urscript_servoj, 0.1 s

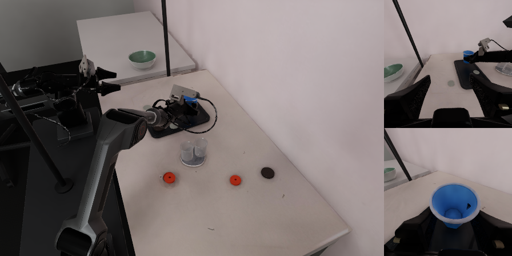R joints 47 138 -92 24 -21 -22, 455 158 70, 73 59 -35, 63 -78 0, 58. L joints -2 -1 1 5 17 -7, 184 294 165, 97 0 -26, 0 -100 0, 94. Camera 142 -600 702, 29 67 -69, 92 -39 0
servoj([0.8181, 2.4082, -1.6067, 0.4229, -0.3619, -0.3777]) # right
rq_move(96) # right
servoj([-0.0333, -0.0098, 0.0231, 0.0789, 0.3023, -0.1141]) # left
rq_move(0) # left

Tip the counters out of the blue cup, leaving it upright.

servoj([0.8126, 2.4322, -1.5938, 0.3881, -0.4126, -0.3374]) # right
rq_move(146) # right
